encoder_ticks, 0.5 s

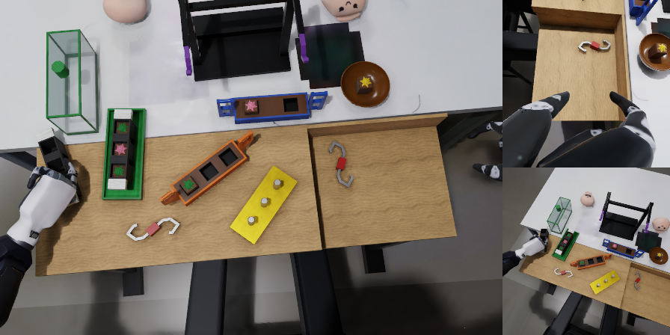R joints -58 -86 85 4 44 -11 5, 423 -398 170, 7 60 -80, 99 3 11, 45, tips -3 90 170, -5 153 186, -15 93 120, -33 96 122, -55 97 120. L joints -18 61 -39 18 95 6 34, 478 401 50, 82 31 -49, 42 -90 13, 35, tips -1 107 159, -1 165 168, 8 104 106, 27 105 107, 46 109 109. Camera 223 20 1014, 23 -2 -97, -7 -100 0
1383,1069,3018,2093,2544,1920,2107,45,-3,90,170,-5,153,186,-15,93,120,-33,96,122,-55,97,120,1838,2747,1605,2254,3124,2121,2434,35,-1,107,159,-1,165,168,8,104,106,27,105,107,46,109,109

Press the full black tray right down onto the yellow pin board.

1383,1069,3018,2093,2544,1920,2107,51,-3,91,169,-5,152,186,-15,93,120,-33,96,122,-55,97,120,1841,2745,1608,2250,3123,2121,2427,77,-2,96,161,-2,188,162,8,104,106,27,105,107,46,109,109
